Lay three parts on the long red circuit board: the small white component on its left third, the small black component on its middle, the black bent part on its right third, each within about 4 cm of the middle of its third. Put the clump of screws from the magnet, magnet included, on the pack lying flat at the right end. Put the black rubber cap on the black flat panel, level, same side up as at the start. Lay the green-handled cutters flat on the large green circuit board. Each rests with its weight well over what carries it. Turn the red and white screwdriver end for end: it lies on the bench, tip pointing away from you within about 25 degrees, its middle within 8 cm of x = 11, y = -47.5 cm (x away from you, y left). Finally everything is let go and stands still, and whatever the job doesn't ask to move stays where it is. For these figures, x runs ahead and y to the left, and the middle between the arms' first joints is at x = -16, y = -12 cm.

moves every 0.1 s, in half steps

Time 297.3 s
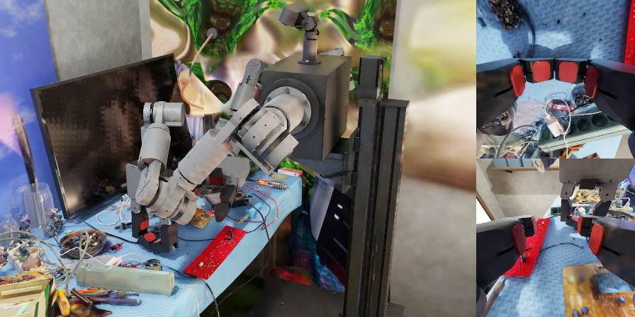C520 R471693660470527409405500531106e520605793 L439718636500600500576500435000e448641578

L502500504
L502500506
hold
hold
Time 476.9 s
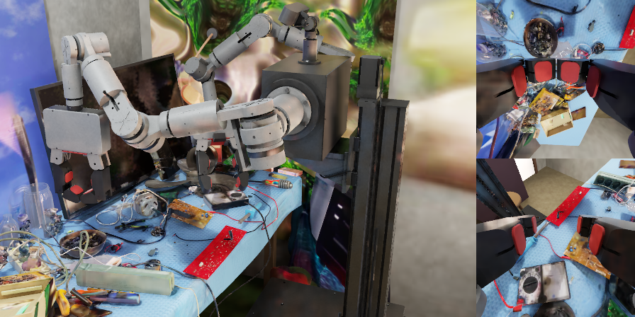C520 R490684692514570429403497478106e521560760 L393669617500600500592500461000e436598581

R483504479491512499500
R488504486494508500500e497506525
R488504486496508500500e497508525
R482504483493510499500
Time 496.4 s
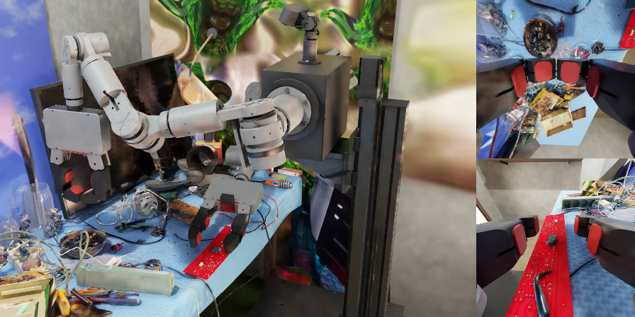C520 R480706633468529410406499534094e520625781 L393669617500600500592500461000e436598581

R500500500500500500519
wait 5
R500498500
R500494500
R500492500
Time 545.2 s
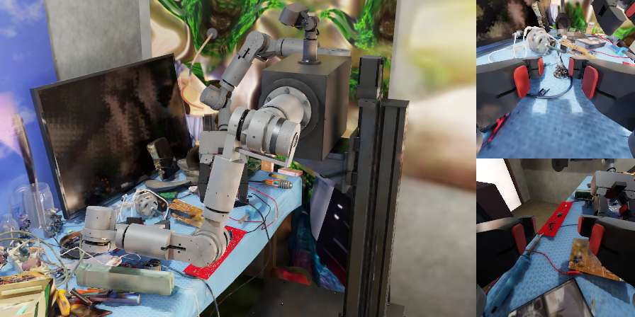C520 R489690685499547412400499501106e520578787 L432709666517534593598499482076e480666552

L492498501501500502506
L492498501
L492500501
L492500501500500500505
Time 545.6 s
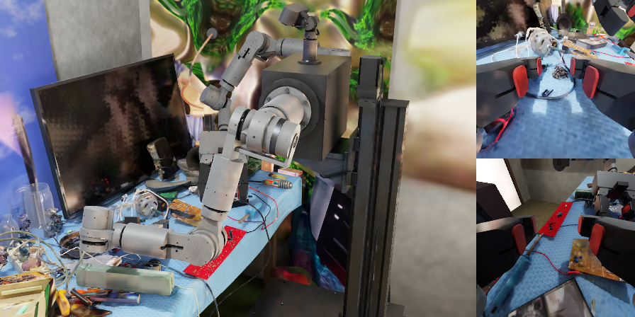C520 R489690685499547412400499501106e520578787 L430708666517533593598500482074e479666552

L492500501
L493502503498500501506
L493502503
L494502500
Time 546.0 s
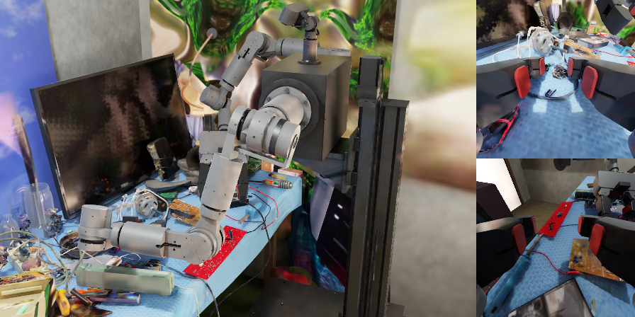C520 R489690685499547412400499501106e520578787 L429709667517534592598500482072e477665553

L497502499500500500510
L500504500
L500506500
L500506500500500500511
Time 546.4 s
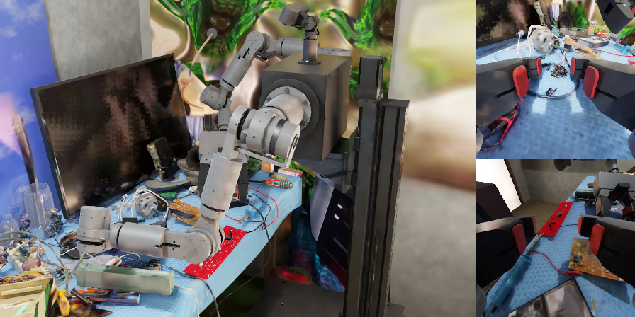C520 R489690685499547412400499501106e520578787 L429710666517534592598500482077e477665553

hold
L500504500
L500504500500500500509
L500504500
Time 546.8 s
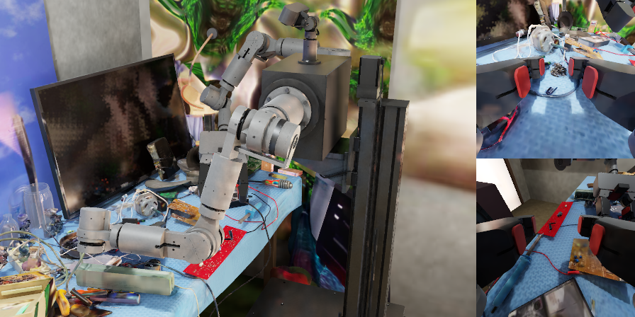C520 R489690685499547412400499501106e520578787 L428710666517534592598500482068e477665553

L500506500500500500506
L500506500
L500506500
L498506501
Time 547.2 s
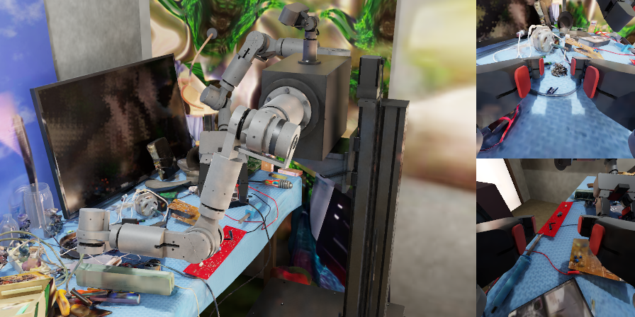C520 R489690685499547412400499501106e520578787 L428710667517534593598501482077e477665553

L499506498
L499504498
hold
hold
hold
L500504500
L500504500
L501504497
L501504497
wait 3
L500504500
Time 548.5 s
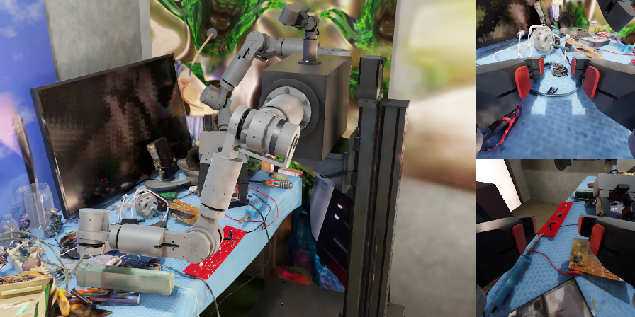C520 R489690685499547412400499501106e520578787 L428710667517534593598501482077e476665553

L500504500500500500460
L499506498499500498460
L501506497499500498466
L502506499500500500471
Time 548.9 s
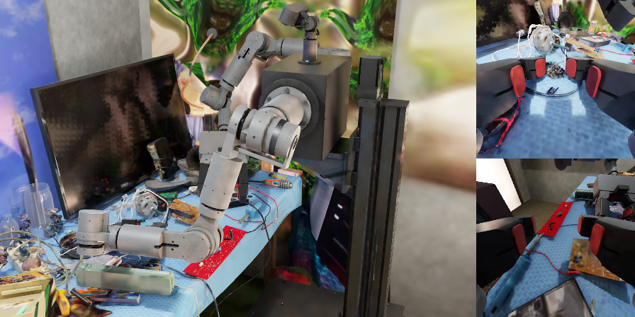C520 R489690685499547412400499501106e520578787 L428711667517533593598501482026e476665554

L500506500500500500484
L500506500499500498489
L499508498497500499493
L499508498498500501493
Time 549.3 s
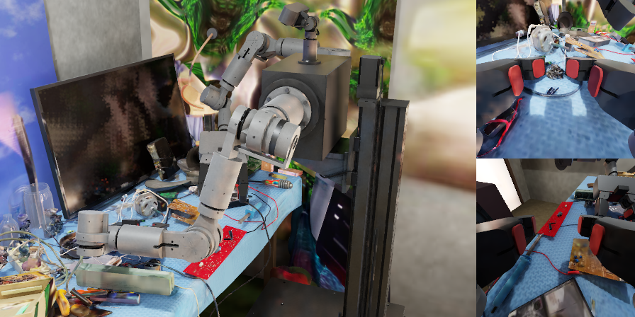C520 R489690685499547412400499501106e520578787 L428711667517533593598501482019e476665554

L501506497500500500494
L501506497
L499502498
L499498498
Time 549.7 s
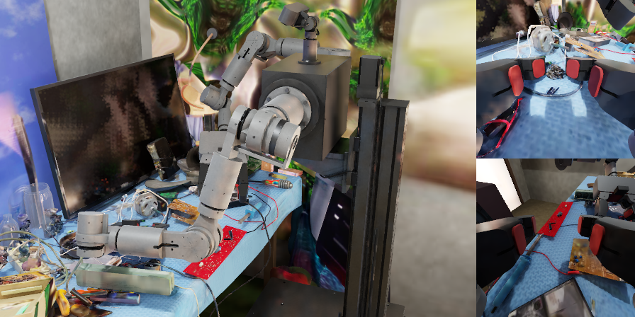C520 R489690685499547412400499501106e520578787 L428711667517532593598502481018e476665554

L500492496
L500486494
L497480493
L498474494
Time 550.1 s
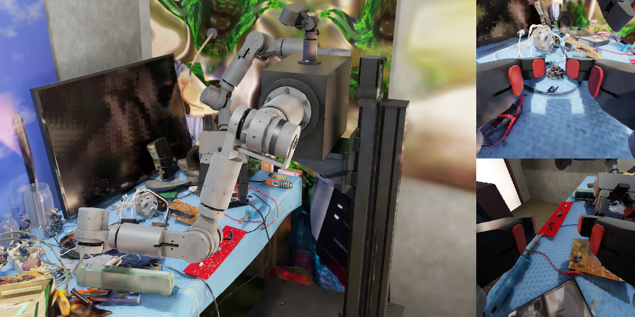C520 R489690685499547412400499501106e520578787 L428710666517534592598501482018e476665553

L498476496
L498476496
L500474494
L498476494
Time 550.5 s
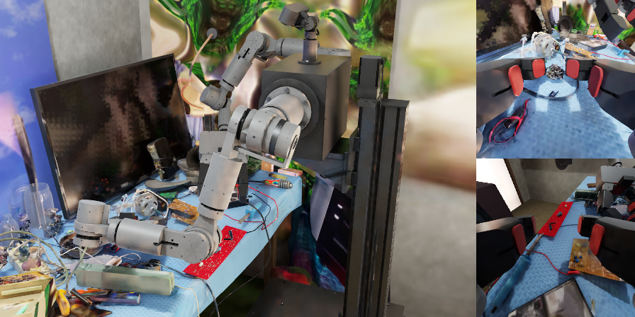C520 R489690685499547412400499501106e520578787 L427705665517534592598501482018e476664552

L499486498
hold
hold
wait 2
L508498493498504501494
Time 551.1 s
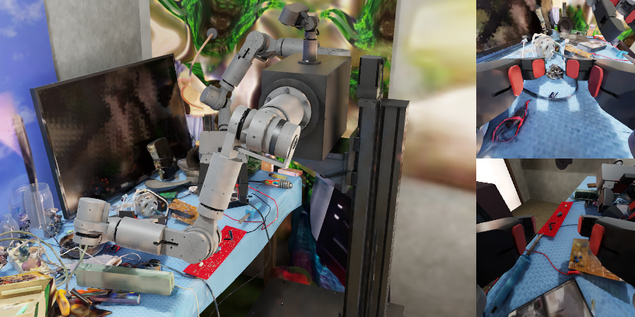C520 R489690685499547412400499501106e520578787 L427703664517534592598501481018e475664551

L517498482498508501494
L520496479498510501494
L518494480498510501494
L518494480496510502495
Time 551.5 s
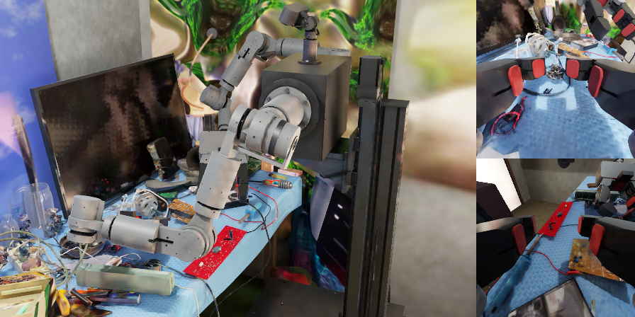C520 R489690685499547412400499501106e520578787 L431702661522536591597500476018e473662550

L520496479496510502495
L518496480498508501495
L517498482498508501495
L518500482498510501495
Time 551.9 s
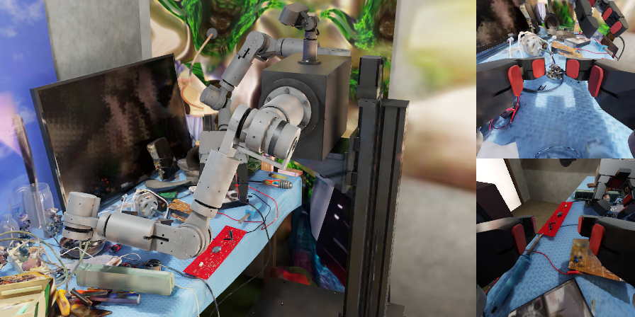C520 R489690685499547412400499501106e520578787 L435702656529538588595500469018e470659548

L520500479498510501495
L520500479496510502495
L520500479496510502495
L518500480498510501495
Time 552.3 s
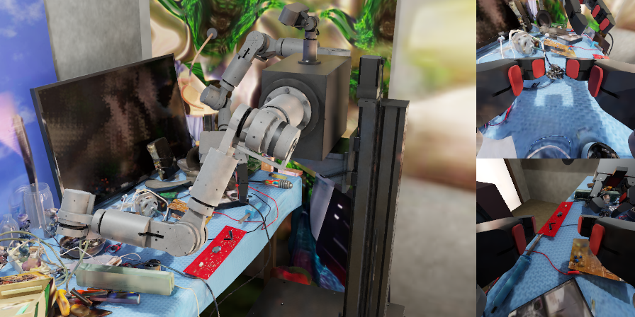C520 R489690685499547412400499501106e520578787 L439702651535540585592500462018e468657547

L515500483498508501495
L515502483498508501495
L518506482498510501495
L517506482498510501495
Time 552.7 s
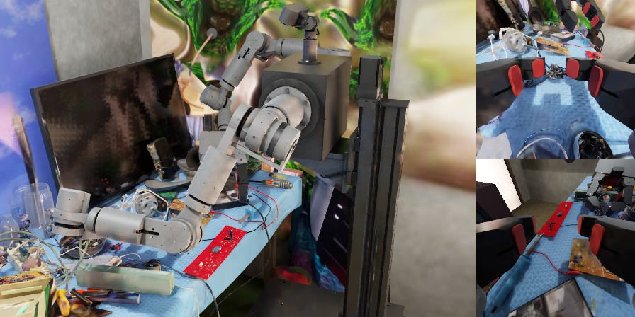C520 R489690685499547412400499501106e520578787 L442702648540541582590500456018e465655547

L515506483498510501495
L515506483498508501495
L510504487
L507506491498504501495
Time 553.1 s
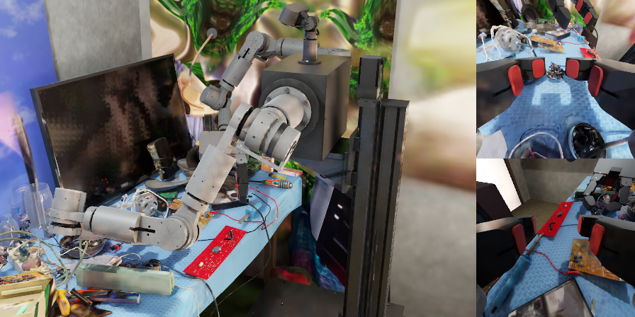C520 R489690685499547412400499501106e520578787 L445703645544542579587500451018e463653547

L510510492498506501495
L510510492498508501495
L506508493498506501495
L506506493499504503495
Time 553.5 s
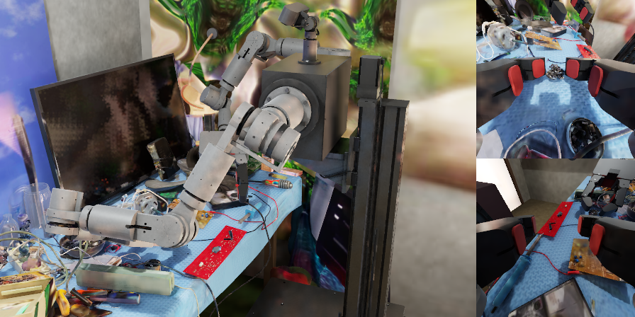C520 R489690685499547412400499501106e520578787 L447705643547544577585500448018e461652547

L504506494
L503508497
L503508497
L503508497
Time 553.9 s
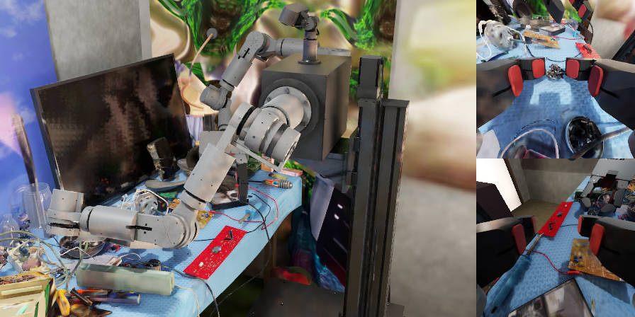C520 R489690685499547412400499501106e520578787 L447707642547544576585501447018e462652547

L503508497
L504508498
L502506499
L501506497
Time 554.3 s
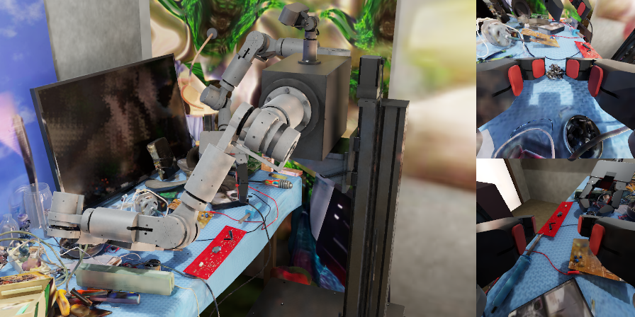C520 R489690685499547412400499501106e520578787 L448708642548544576585500447017e462652547

L500506500
L500504500
L500504500
L500504500
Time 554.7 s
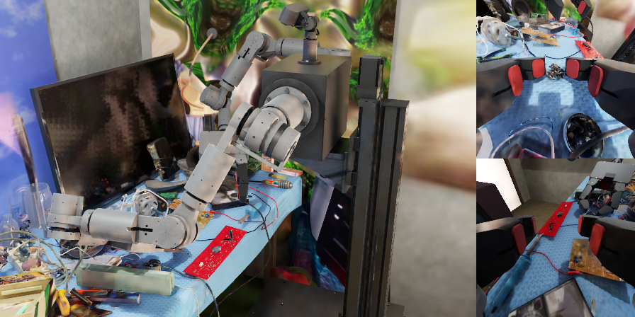C520 R489690685499547412400499501106e520578787 L448709641547544576585500447017e462652547

L502506499
L502506499
L500504500
L500504500
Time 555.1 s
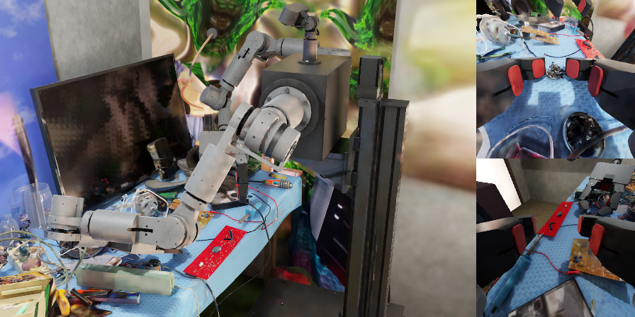C520 R489690685499547412400499501106e520578787 L448710641547544576585500447017e462653547

L500506500
L500506500e493496505
hold
hold
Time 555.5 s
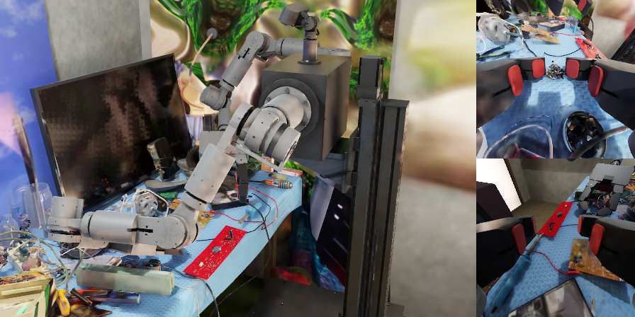C520 R489690685499547412400499501106e520578787 L448711641547544576585500447017e462653547

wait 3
L500500500500502500540
L500498500500502500540
L498494501500500500540
L500494500499500498540
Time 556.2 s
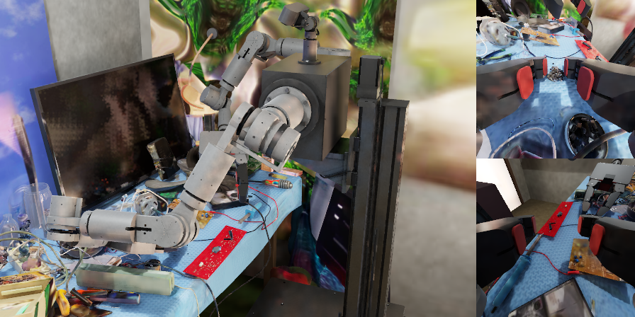C520 R489690685499547412400499501106e520578787 L448710642548544576584501446070e461652548

L500494500500500500540
L500492500500500500526
L502488499500500500513
L502486499
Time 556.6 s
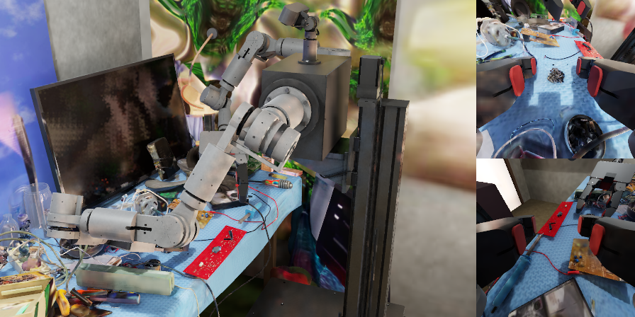C520 R489690685499547412400499501106e520578787 L448708642548544576584501446106e462652547

L500482500
L500478500
L498476496496500502500
L497474493493500503500
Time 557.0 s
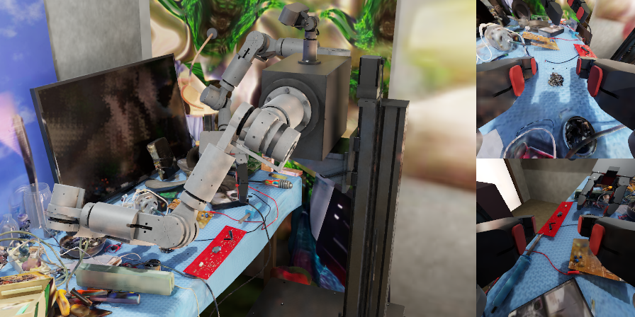C520 R489690685499547412400499501106e520578787 L448703641548546575584500446106e462652546

R492500490497502499500 L495480493494500502500
R484502483496506500500 L496486495495500504500
R482502477496508502500 L496488495
R481502480496508502500 L498488494496500502500
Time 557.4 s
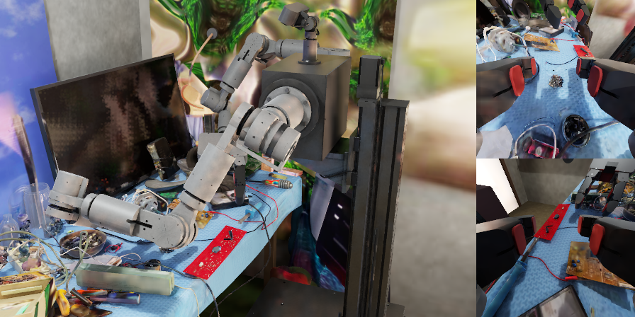C520 R486690681495545411400499505106e520580787 L447700641547549574584501446106e462651545

R479504480496508500500 L498488494494500502500
R481504480496508500500 L498488494
R482502477494508500500 L498488494496500502500
R487502484496506502500 L498492496
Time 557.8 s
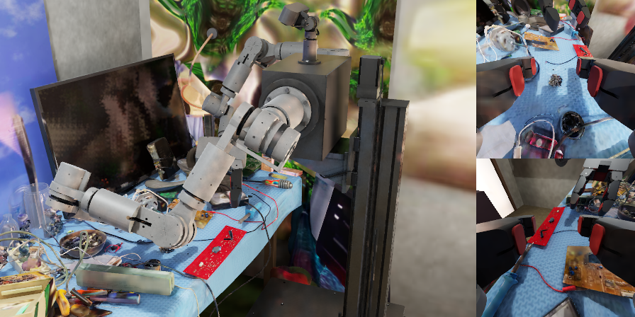C520 R482691676490541409401499510106e519584788 L446698639546552572584500446106e461650544

R487502484496506502500 L495488493495498504500
R482502482496506500500 L494484490493498505500
R481502480496508500500 L493484488493498503500
R481504480496508502500 L492484486493498503500
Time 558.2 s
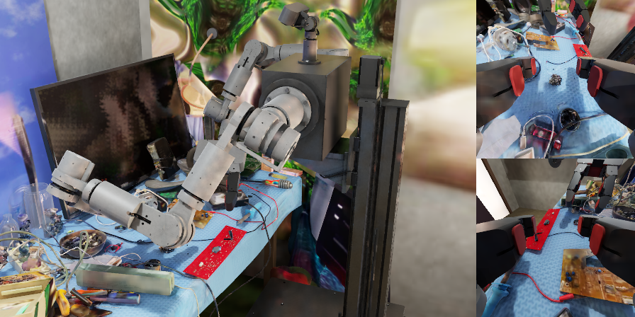C520 R478691673485539409401498516106e519587788 L445694637543556570585500448106e461648542

R481504480494508500500 L492482486491498504500
R481504480494508500500 L493482488491498504500
R482502477496508500500e494516491 L491482489493498503500
R487502484e495508489 L494488491
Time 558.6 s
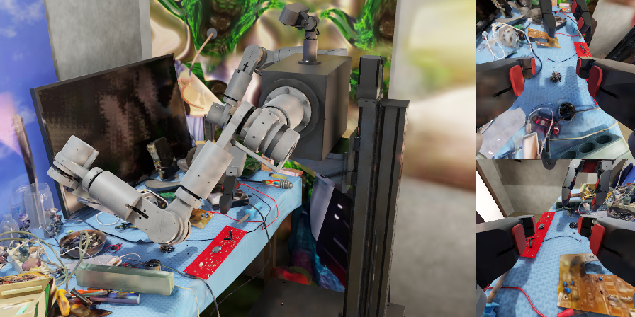C520 R474691669479535409402499522106e518591788 L443691635541561568586499449106e459646541

R485502485496506502500 L494488490494500502500
R482504482496506502500 L491486484491498504500
R479506480497508499500 L486484482491496504500
R479506480498508501500 L488486481491496504500
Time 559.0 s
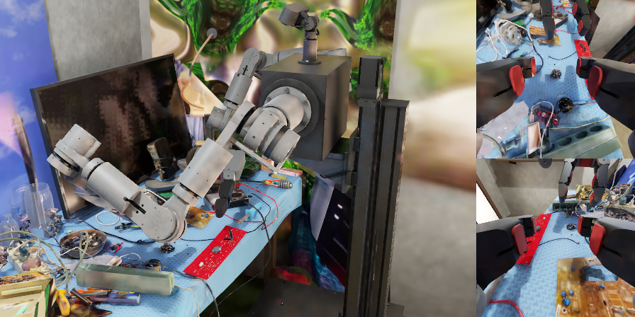C520 R471692666476533409403499525106e518594788 L442688632539565565587498450106e457643540

R479506480496508502500 L489486483491498504500
R479504480496508500500 L489486483493498503500
R482504482496506500500 L489486483493496503500
R486504486498504501500 L493490488493498503500
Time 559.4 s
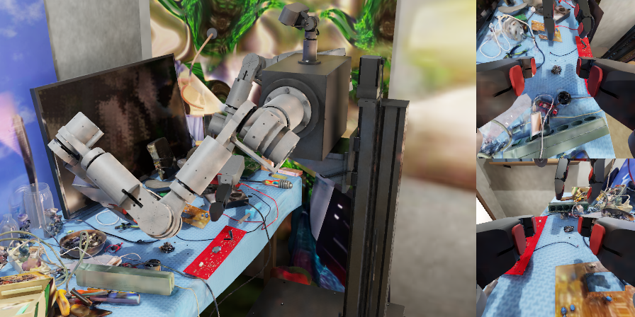C520 R467694661471531409405500531106e517599787 L439685628535570561588497452106e455639538

R486506486500506500500 L493488488493498503500
R481506484500506500500 L489486485493496503500
R479508480498506501500 L486486482493496503500
R481508480498506501500 L488488481491498504500
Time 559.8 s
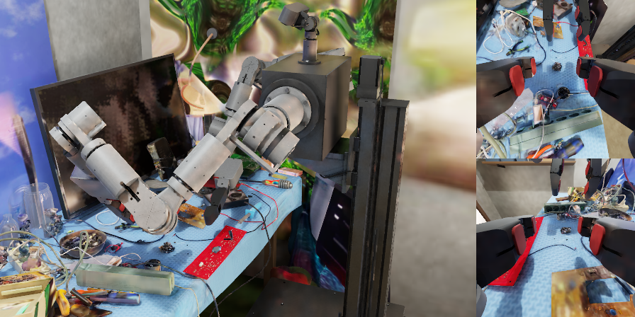C520 R462695658466530411406499535106e517602785 L437682625533575558589497454106e453636537

R482510482500506500500e495512483 L488486481491498504500
R480508482500506500500e495510483 L489486483491498504500
R480506482500506500500 L489488485493498503500
R486508486500506500500 L490490487494498502500
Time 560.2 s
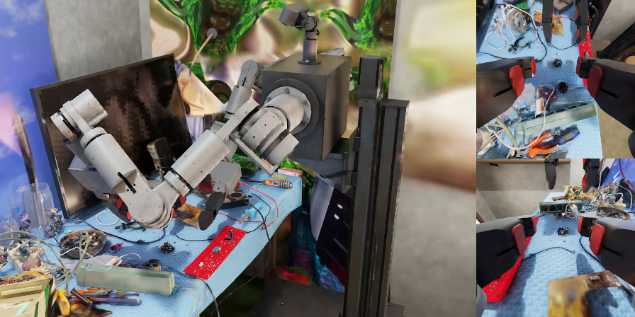C520 R458697654463530412408499539106e516605783 L435680622530578554589496455106e451632537

R487506488 L492490486494496502500
R485506489500504500500 L493490488493496503500
R486504486500504500500 L491490489493498503500
R487504490500504500500 L492492490
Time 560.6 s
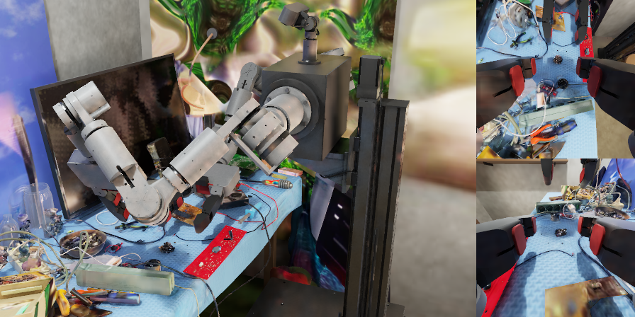C520 R456698652460530413409499541106e515607781 L434678620528581551590496457106e450629537

R490504491498504501500 L494494491496498502500
R490506491 L496494491
R493506492499504498500 L494494491496498502500
R493502492 L495494493496500502500
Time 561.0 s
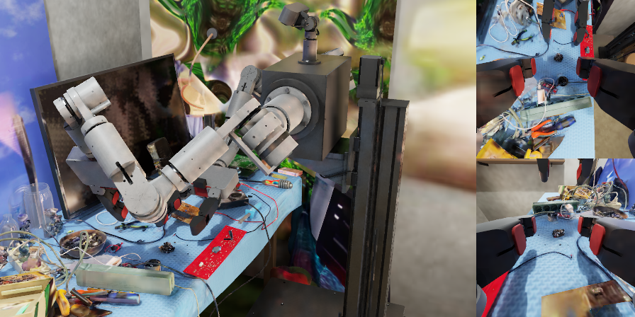C520 R453699651458529414410499544106e515609780 L432676618527583549591496458106e449627537

R491502495 L495494493496500502500
R495502493 L495496493
R493502494500502500500 L498496494496498502500
R496502495 L498496494
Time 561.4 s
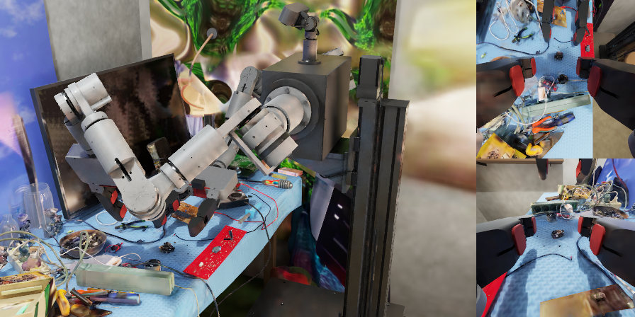C520 R452699649457529415411499545106e515610779 L432675617525584548591496459106e448625537

R496502495 L497496497
R496502495500502500500 L498498496
R497502497 L498498496498500501500
R495502498 L498498496
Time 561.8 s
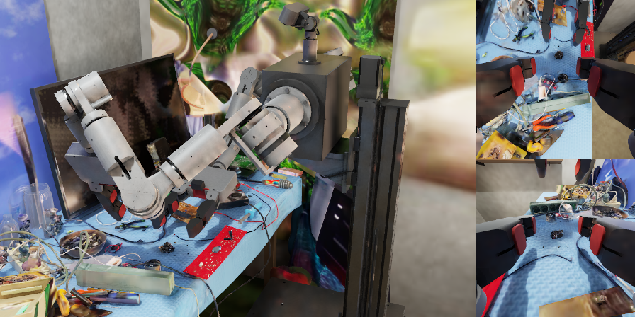C520 R451700649456529415411499546106e515611779 L431675616525585547591496459106e448625537

R497502497 L498498496498498501500
R497500497500502500500 L498498496
R497502497 L497498497
R497502497 L497498497498500501500
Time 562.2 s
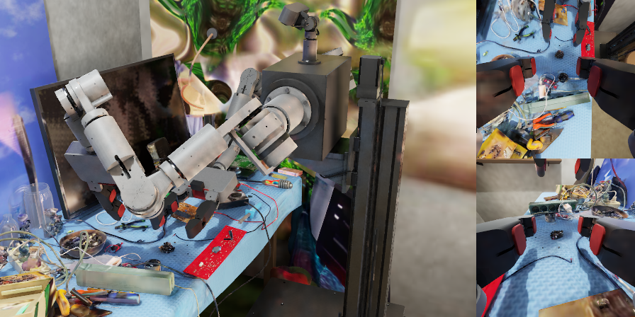C520 R451700648455530416412499547106e515612778 L431674615524585546592496460106e447624537

R497502497 L498498496
R497502497500502500500 L498498496
R497502497 L498498496498500501500
R497500497 L498498496e499486492
